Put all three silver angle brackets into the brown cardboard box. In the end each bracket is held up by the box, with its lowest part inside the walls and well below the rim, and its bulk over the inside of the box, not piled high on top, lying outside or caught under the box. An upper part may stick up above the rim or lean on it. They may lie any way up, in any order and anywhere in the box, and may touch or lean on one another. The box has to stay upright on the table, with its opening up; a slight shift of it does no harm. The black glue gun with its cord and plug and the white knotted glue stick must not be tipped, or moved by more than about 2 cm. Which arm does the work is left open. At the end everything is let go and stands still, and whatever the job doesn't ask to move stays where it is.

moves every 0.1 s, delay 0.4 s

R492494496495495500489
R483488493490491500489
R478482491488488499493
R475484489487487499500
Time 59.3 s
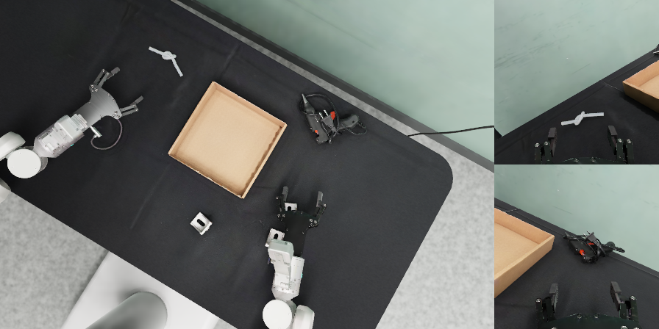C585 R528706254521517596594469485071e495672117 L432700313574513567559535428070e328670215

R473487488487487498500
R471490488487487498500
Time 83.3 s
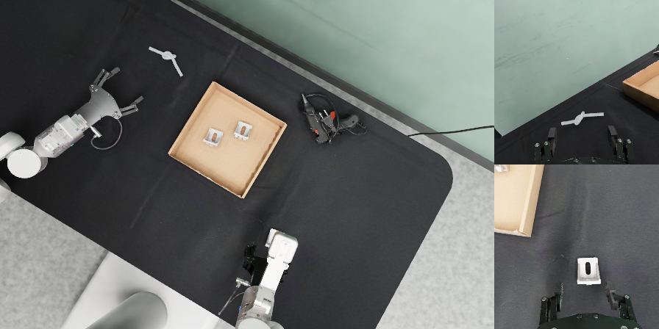C585 R509705221518587546593500463058e525631119 L432700313574513567559535428070e328670215

hold
hold
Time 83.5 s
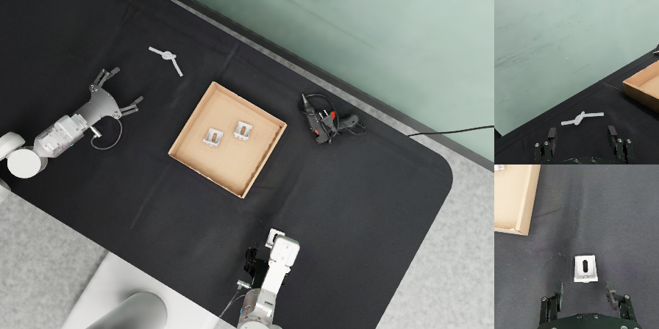C585 R509705220518587546593500463058e525630118 L432700313574513567559535428070e328670215

hold
R503509505
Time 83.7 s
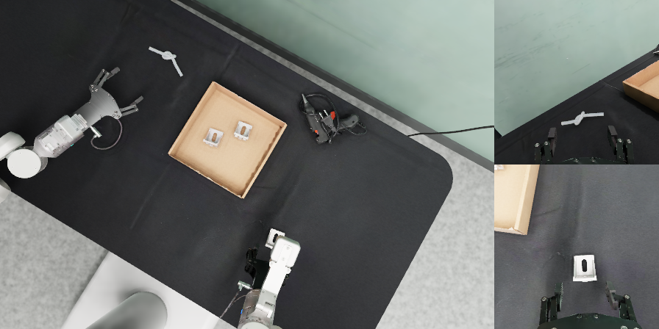C585 R509705220518587546593500463058e525630118 L432700313574513567559535428070e328670215

R506517508501499500500
R507519508
R505513504
R503509504
R502509505
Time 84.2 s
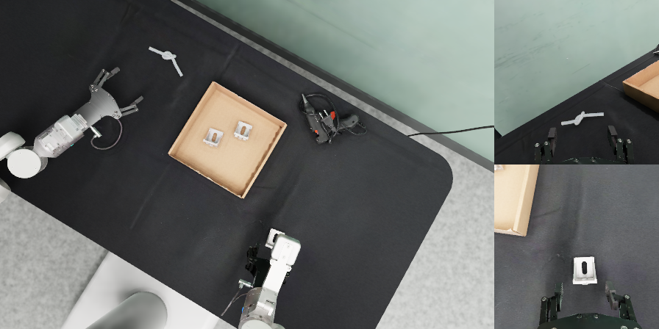C585 R510707221518587547593500464058e525631118 L432700313574513567559535428070e328670215

R502510505
R502509504
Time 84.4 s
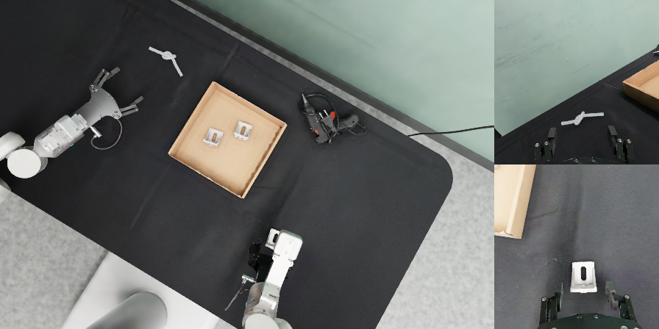C585 R512711223518587547593500464058e525632119 L432700313574513567559535428070e328670215

R502508504
R501506503
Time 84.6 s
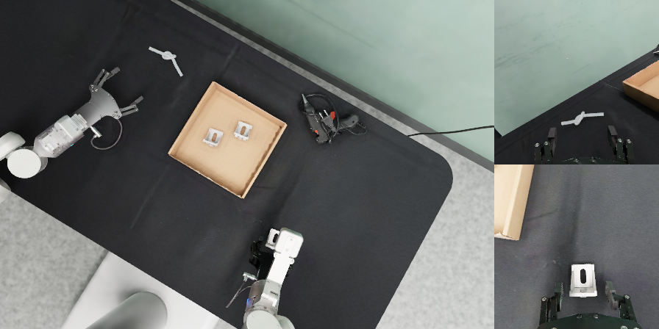C585 R512712223518586547593500464058e524633120 L432700313574513567559535428070e328670215

R501506503
R502506504
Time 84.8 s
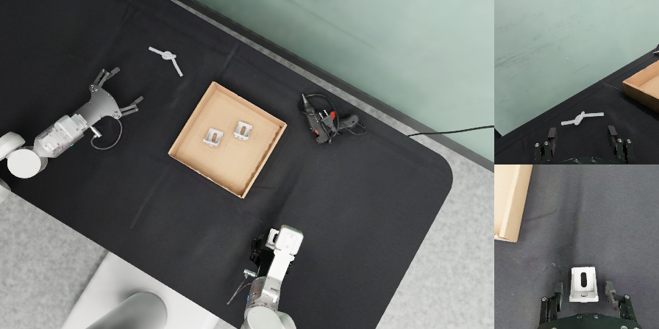C585 R512714224518587547593500464058e524634121 L432700313574513567559535428070e328670215

R501504502
R500502501
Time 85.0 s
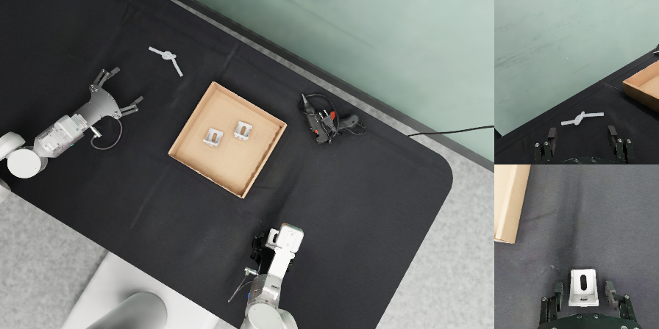C585 R512715225518587547593500464058e524634122 L432700313574513567559535428070e328670215

hold
hold
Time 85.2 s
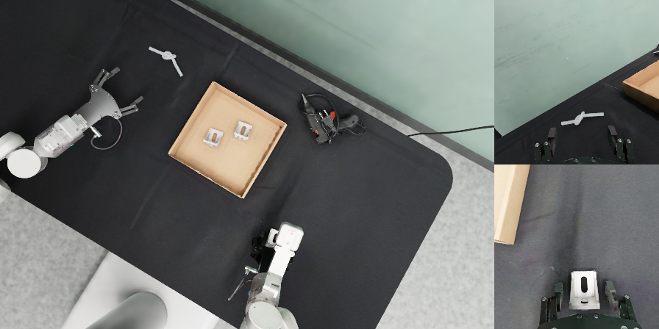C585 R513716225518587547593500464058e524635123 L432700313574513567559535428070e328670215

hold
hold
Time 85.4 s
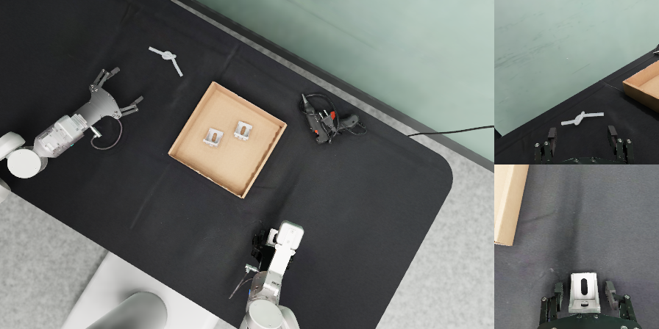C585 R513717226518587547593500464058e524635123 L432700313574513567559535428070e328670215

R501500500500500500460
R501500500500500500460
R500500500500500500460
R501500500500500500466
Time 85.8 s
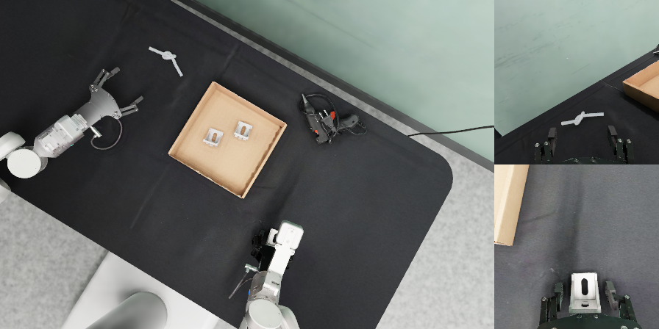C585 R513717226518587547593500464058e524635123 L432700313574513567559535428070e328670215

R501500500500500500466
R500500500500500500466
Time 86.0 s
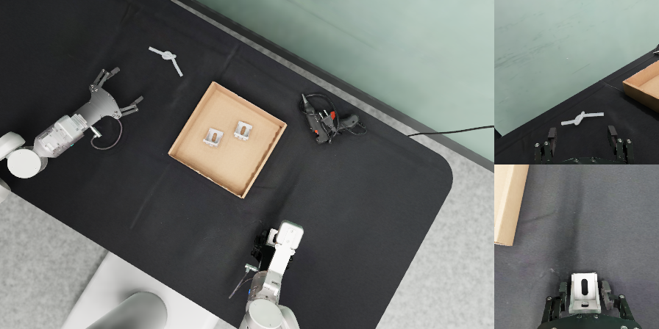C585 R513717226518587547593500464041e524635123 L432700313574513567559535428070e328670215

R500487500
R501475499
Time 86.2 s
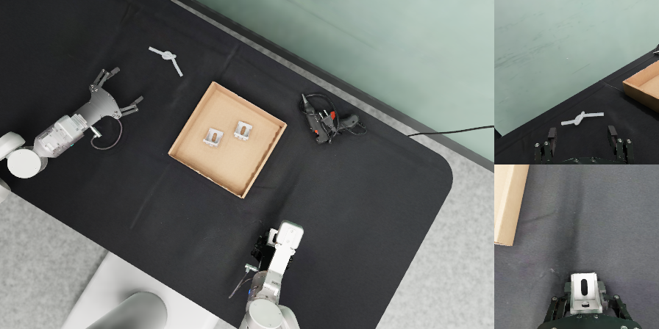C585 R513717226518587547593500464035e524635123 L432700313574513567559535428070e328670215

R502462502
R502458502
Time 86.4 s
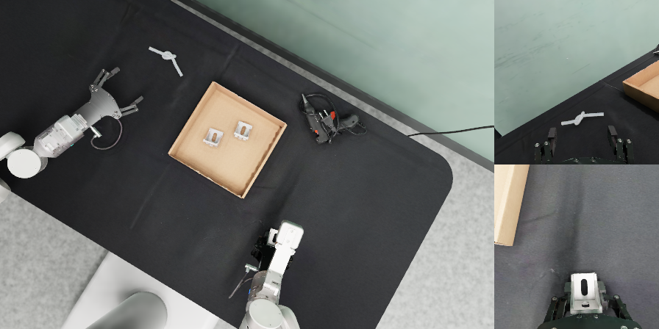C585 R513717226518587547593500464035e524635123 L432700313574513567559535428070e328670215

R501472503
R501488503
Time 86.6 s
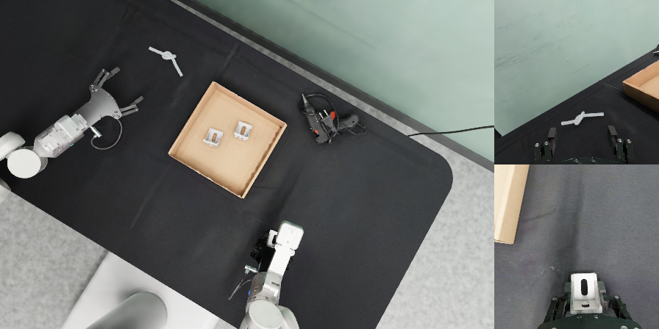C585 R512715225517587546593500464035e524634123 L432700313574513567559535428070e328670215

R500498500
hold
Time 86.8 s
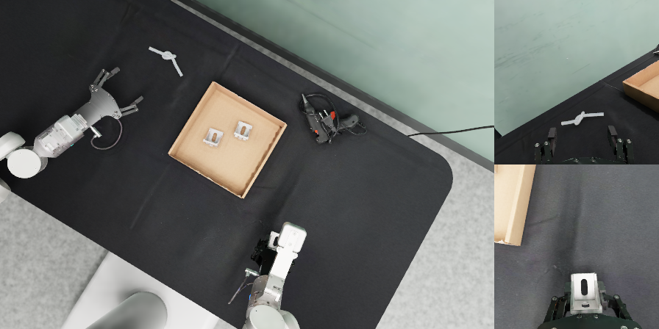C585 R513706225517587546593501464035e525632121 L432700313574513567559535428070e328670215

hold
hold
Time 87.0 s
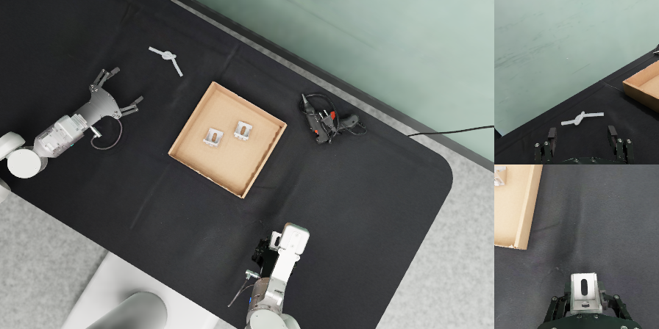C585 R513703226518587547593500464035e525630121 L432700313574513567559535428070e328670215

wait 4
R497498506
R494496511
R488494519
R486494524
R482495530500498500490
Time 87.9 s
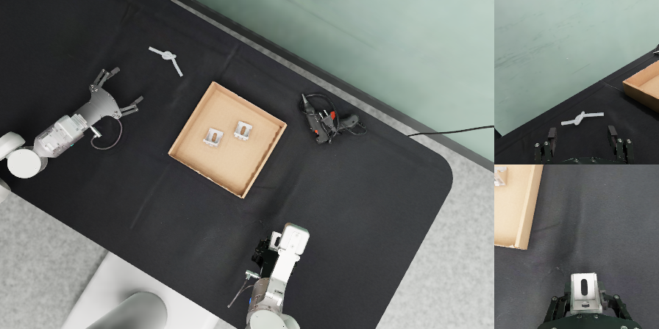C585 R513703226518587547593500464035e525631121 L432700313574513567559535428070e328670215

R481496532
R480497533
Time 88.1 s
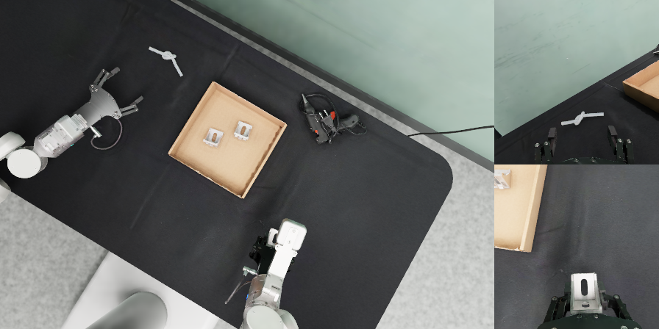C585 R511702229518587546593500464035e525632125 L432700313574513567559535428070e328670215

R480498533
R480500532
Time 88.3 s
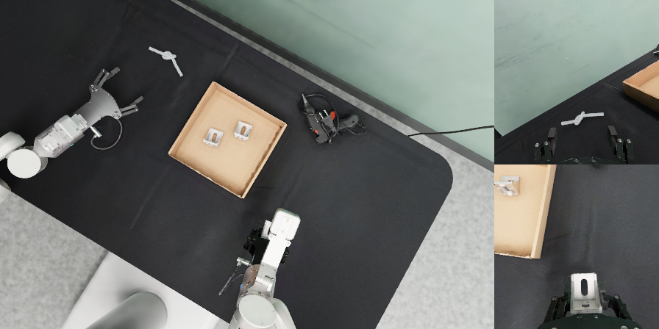C585 R507701235518587546594500465035e525634131 L432700313574513567559535428070e328670215

R479501532500499500490
R479501532
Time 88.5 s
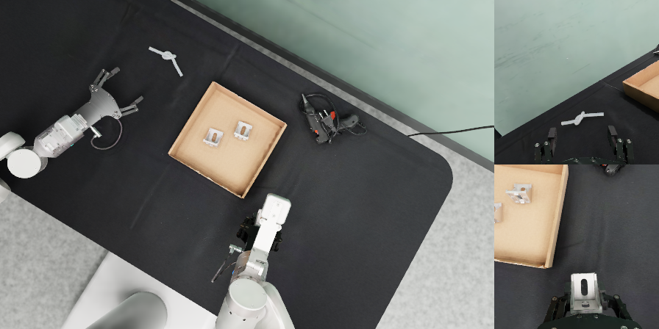C585 R504700240517587546594500465035e524635136 L432700313574513567559535428070e328670215

R480500532500499500490
R480501531
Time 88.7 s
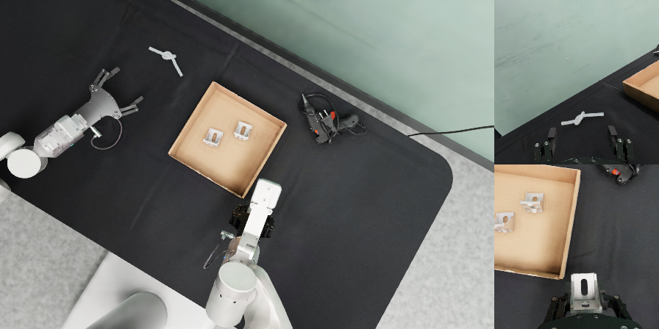C585 R500700246517587547594500465035e522637143 L432700313574513567559535428070e328670215

R480502531500499500490
R481509529
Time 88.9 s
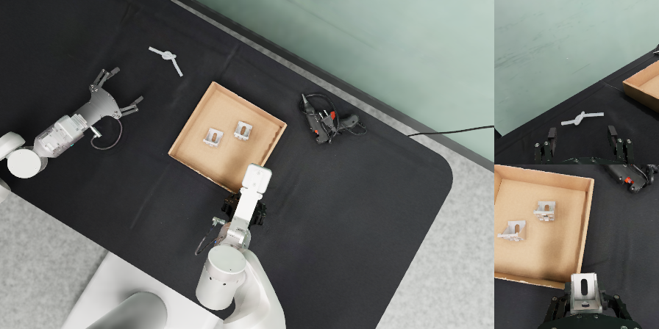C585 R496700252517587547594500466035e519638150 L432700313574513567559535428070e328670215

R483515526500499500490
R490512515
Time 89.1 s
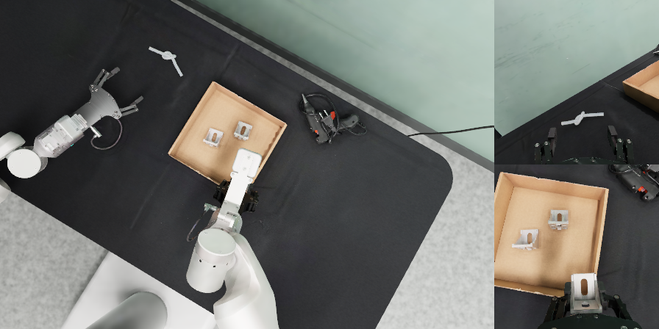C585 R492700259517587547594500466035e516639157 L432700313574513567559535428070e328670215

R495515507e494500509
R498520505e495501506
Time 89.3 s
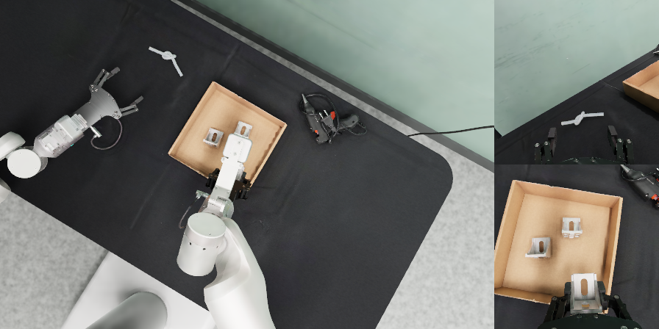C585 R488700265517587547594500467035e513639163 L432700313574513567559535428070e328670215

R498521504
R498516503
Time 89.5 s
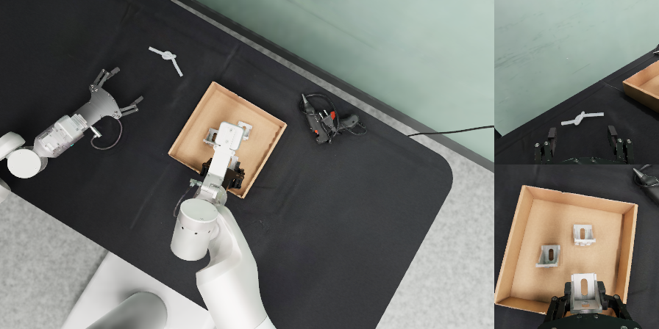C585 R485703270516587547595500468035e509640168 L432700313574513567559535428070e328670215

R498514500
R499512500
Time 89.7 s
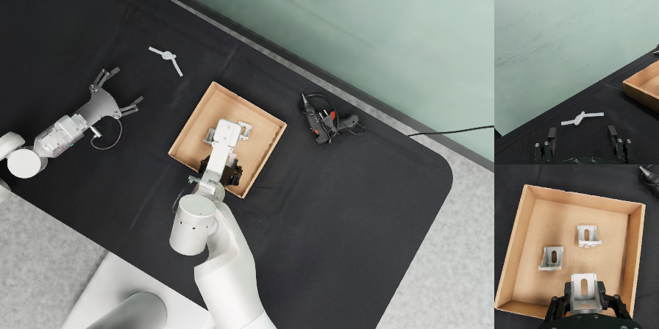C585 R485706271516587547595501467035e508640169 L432700313574513567559535428070e328670215

R499511499
R499509499
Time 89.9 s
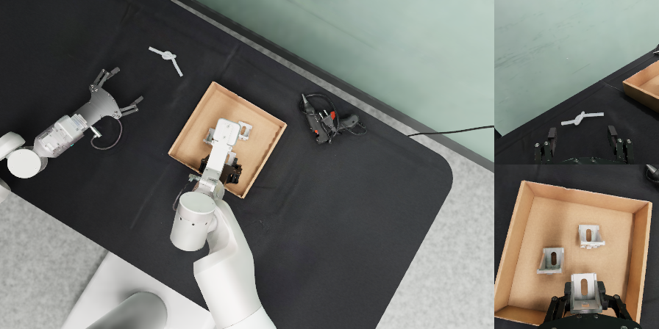C585 R484710272516587547595500467035e507641170 L432700313574513567559535428070e328670215

R499508500
R500508500
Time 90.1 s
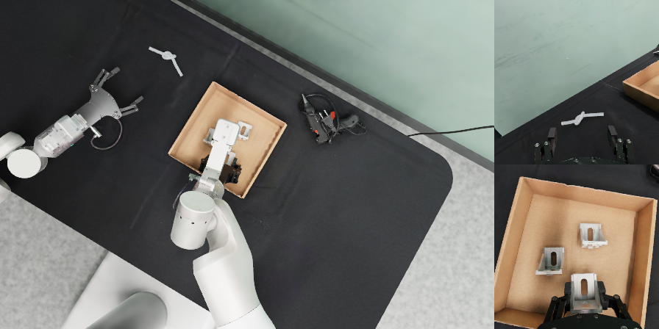C585 R484711272516587547595500467035e507642170 L432700313574513567559535428070e328670215

R500509500
R500507499
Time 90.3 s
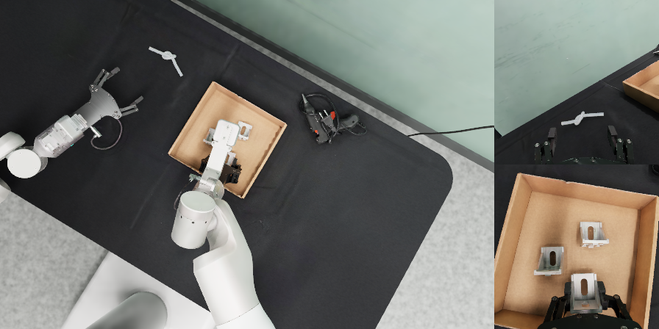C585 R484713272516587547595500467035e506642170 L432700313574513567559535428070e328670215

R499504499
hold
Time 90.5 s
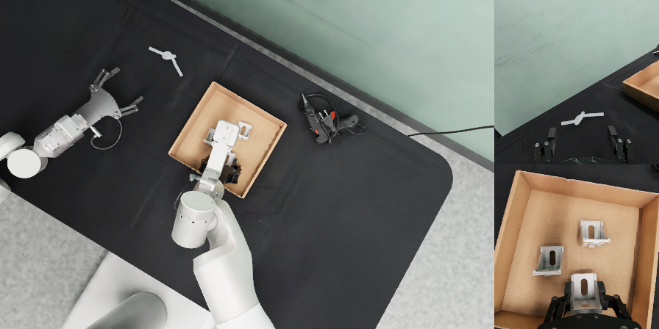C585 R484714272516587547595500467035e506643170 L432700313574513567559535428070e328670215

hold
hold
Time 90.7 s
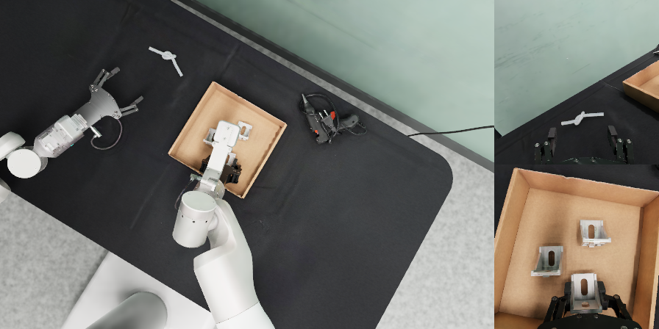C585 R484715272516587547595500467035e506643170 L432700313574513567559535428070e328670215

hold
hold
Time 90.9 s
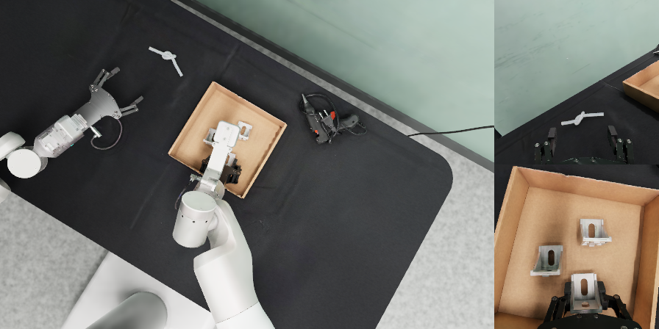C585 R484716272516587547595500467035e506643170 L432700313574513567559535428070e328670215

hold
R500500500500500500526
R500501500500500500526
R500499500500500500522
R500498500500500500506
R499488495
R497477491
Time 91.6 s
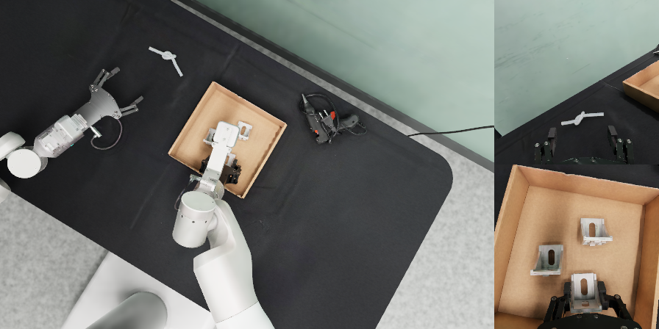C585 R484716272516587547595500467045e505643170 L432700313574513567559535428070e328670215

R496465489
R496460488
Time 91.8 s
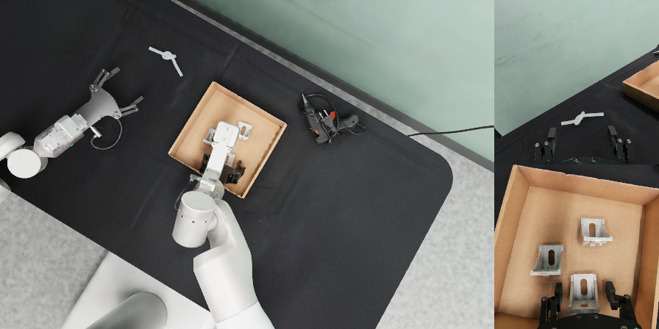C585 R484716272516587547595500467058e506643170 L432700313574513567559535428070e328670215

R496455490
R497453492
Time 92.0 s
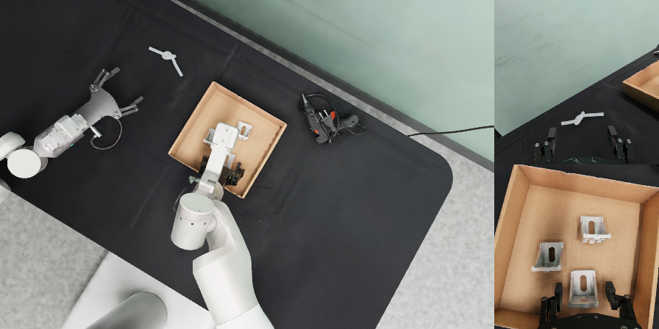C585 R483714270516587547594500467058e507643169 L432700313574513567559535428070e328670215

R499470497
R501488500e504491500
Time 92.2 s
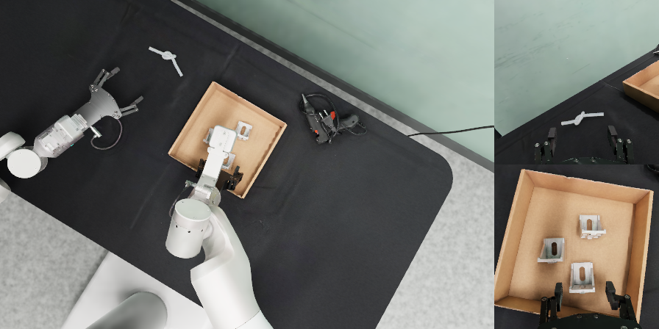C585 R482705267516587546594500467058e509640167 L432700313574513567559535428070e328670215

Re502495500
hold
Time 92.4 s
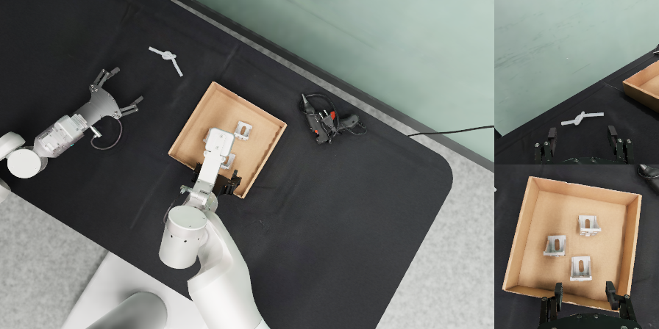C585 R481696265516587546594500467059e511638166 L432700313574513567559535428070e328670215

hold
hold
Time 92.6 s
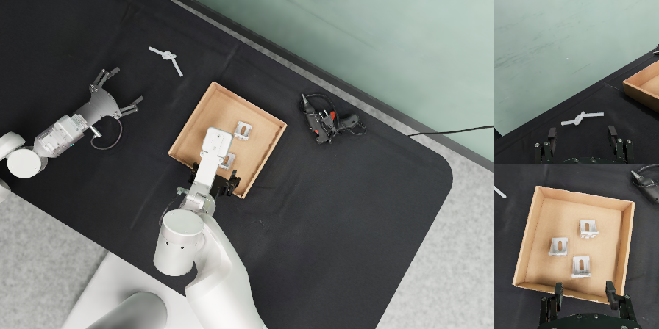C585 R482693265516587547594500467059e512636166 L432700313574513567559535428070e328670215

hold
hold
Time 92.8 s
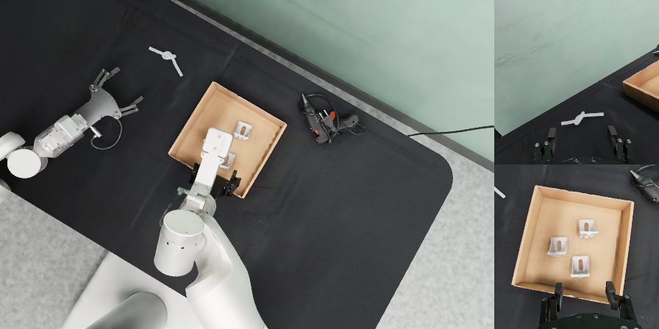C585 R482693265516587547594500467059e512635166 L432700313574513567559535428070e328670215

hold
hold
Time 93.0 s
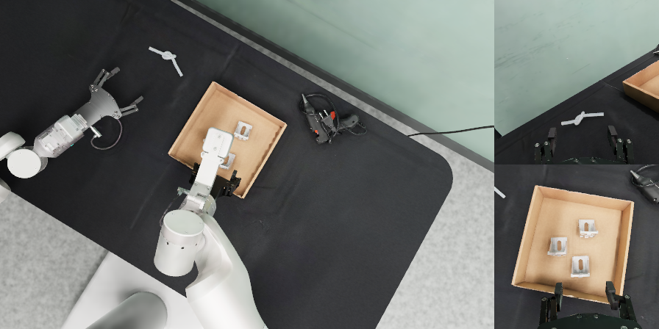C585 R482693265516587547594500467059e512635166 L432700313574513567559535428070e328670215

hold
hold
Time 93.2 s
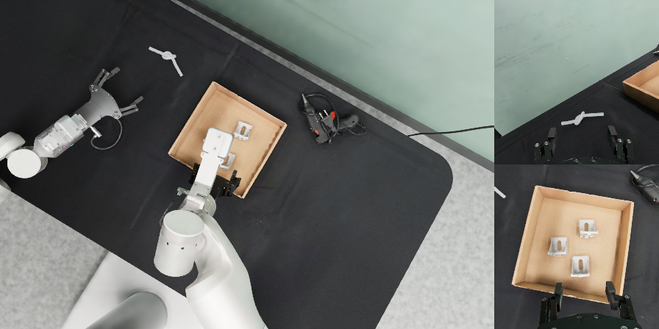C585 R482693265516587547594500467059e512635166 L432700313574513567559535428070e328670215

hold
hold
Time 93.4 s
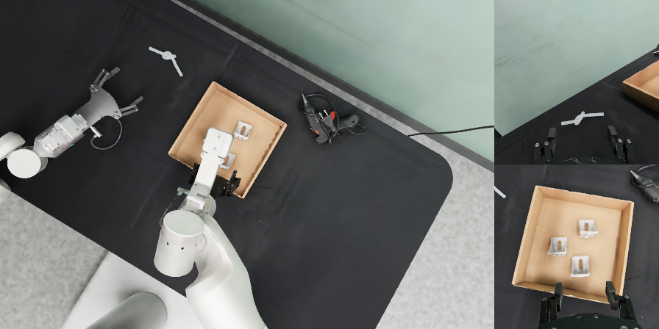C585 R482693265516587547595500467059e512635166 L432700313574513567559535428070e328670215

hold
hold
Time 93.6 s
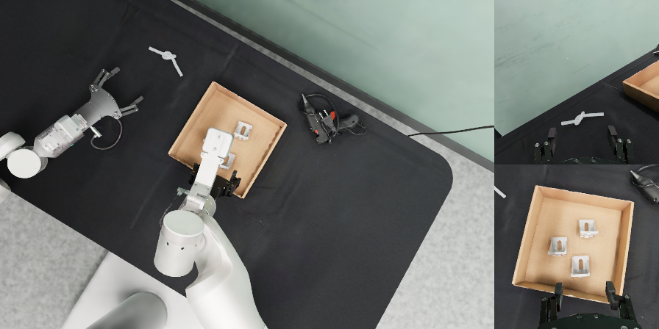C585 R482693265516587547595500467059e512635166 L432700313574513567559535428070e328670215

done
